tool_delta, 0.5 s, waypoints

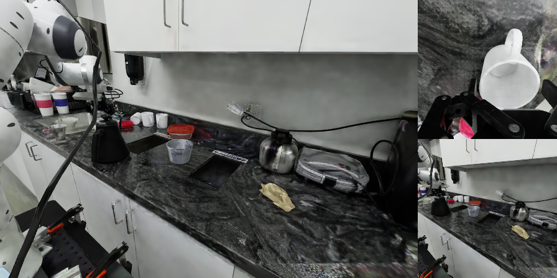R -604 299 972, 1 99 11, -100 1 2, 89. Camera 384, 2 36 93, 100 -6 0

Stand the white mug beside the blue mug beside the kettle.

R496501515499497500460
